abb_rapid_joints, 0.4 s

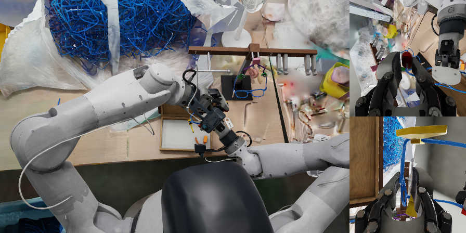R joints -161 49 117 -128 -137 41 63, 407 -41 206, 69 68 23, -33 1 95, 17. L joints -45 -66 40 -100 45 -18 32, 376 -92 318, -4 -85 -53, -46 49 -74, 16. Camera 45 54 1144, 34 0 -94, 2 -100 0
T_ROB_R: MoveAbsJ [-161.5,48.8,117.0,-128.0,-137.1,41.5,63.4], vmax, fine, tool0;
T_ROB_R: g_MoveTo 17.2;
T_ROB_L: MoveAbsJ [-45.4,-65.7,40.4,-100.2,45.4,-18.3,32.3], vmax, fine, tool0;
T_ROB_L: g_MoveTo 15.9;

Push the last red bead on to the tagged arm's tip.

T_ROB_R: MoveAbsJ [-161.5,48.8,117.0,-128.0,-137.0,41.5,63.5], vmax, fine, tool0;
T_ROB_R: g_MoveTo 0.0;
T_ROB_L: MoveAbsJ [-43.3,-65.6,39.5,-98.2,45.7,-20.0,32.7], vmax, fine, tool0;
T_ROB_L: g_MoveTo 0.0;
